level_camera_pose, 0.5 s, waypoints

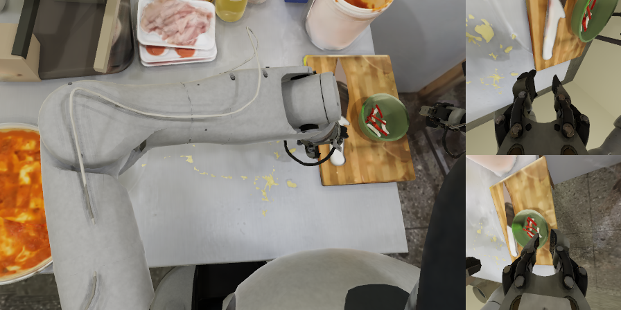R 557 710 314, -20 83 52, 95 30 -12, 21. L 301 704 221, 49 87 0, 87 -49 8, 29. Camera 831, 13 96 26, 99 -13 0
R639678329480583552595530488021 L575676305549587500587451508029

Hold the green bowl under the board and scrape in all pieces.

R639678329480583553595530489021 L574675306548588501587452507029
